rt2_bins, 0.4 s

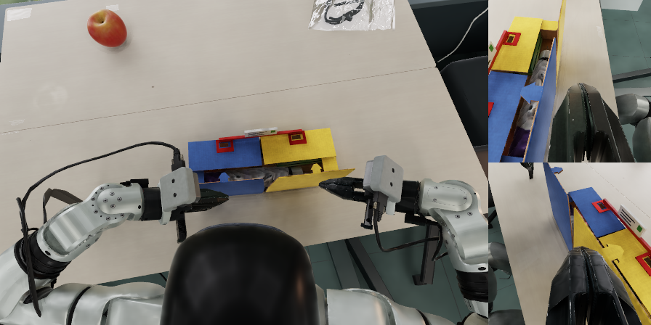R 192 -136 192, 24 87 -43, 96 -28 -2, 0. L 171 40 182, 16 -89 -43, -98 -20 4, 0. Camera 76 3 671, 31 0 -95, 0 -100 0

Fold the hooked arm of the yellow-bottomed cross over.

0 128 120 100 163 117 101 255 128 135 107 101 121 156 255
